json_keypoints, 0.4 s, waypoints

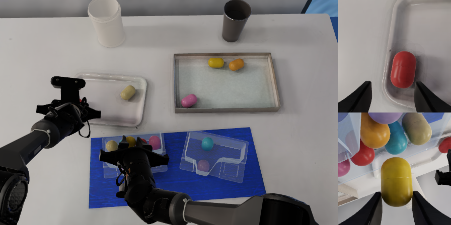R 267 107 119, 76 24 -60, -3 94 34, 31. L 391 296 65, 52 27 -81, 3 -95 -30, 45. Camera 9 1 855, 42 1 -91, 0 -100 -1
{"right": {"points": [175.2, 77.7, 190.6, 267.7, 83.1, 110.3, 266.1, 130.9, 127.9]}, "left": {"points": [328.8, 263.1, 162.6, 391.5, 264.5, 55.2, 389.8, 326.8, 74.8]}}

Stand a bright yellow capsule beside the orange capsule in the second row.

{"right": {"points": [145.5, 109.9, 180.6, 250.5, 122.9, 119.4, 235.5, 166.8, 120.5]}, "left": {"points": [332.7, 265.2, 165.4, 397.3, 264.9, 59.0, 393.6, 328.5, 77.2]}}
